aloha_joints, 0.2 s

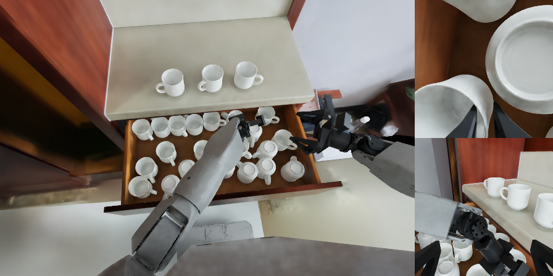R joints 15 -68 24 104 -55 30 38, 427 -257 330, 45 89 0, 89 -45 0, 88. L joints 16 -2 -42 -65 -47 36 32, 575 -142 68, 48 -24 -84, -87 -23 -43, 16. Torso joints -44. Base. Head -6 66. Camera 166 53 897, 40 -4 -91, -10 -99 0
[0.277, -0.029, -0.728, -1.137, -0.827, 0.627, 0.564, 0.18, 0.262, -1.184, 0.416, 1.809, -0.955, 0.517, 0.659, 0.98, -0.044, 0.000, 0.000, 0.000, -0.099, 1.152]

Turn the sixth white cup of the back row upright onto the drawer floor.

[0.281, -0.027, -0.738, -1.137, -0.835, 0.611, 0.554, 0.26, 0.262, -1.184, 0.416, 1.809, -0.955, 0.517, 0.659, 1.00, -0.044, 0.000, 0.000, 0.000, -0.099, 1.153]
